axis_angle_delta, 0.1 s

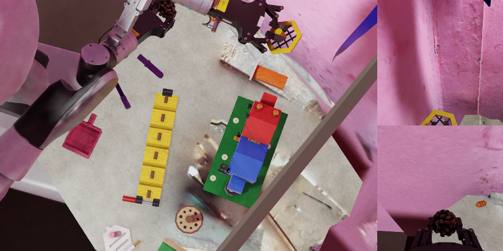R 257 257 63, 33 80 -50, 93 -36 4, 39. L 512 188 318, 97 -8 -22, -8 -100 -2, 13. Camera 459 -202 1343, -5 17 -98, 96 29 0

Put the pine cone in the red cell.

right position: 2.0 -1.5 1.0; rotation: 0.17 -0.08 -0.98 8.0; gripper: 0.0
left position: 0.0 0.0 0.0; rotation: -0.74 0.67 0.00 0.1; gripper: 0.0
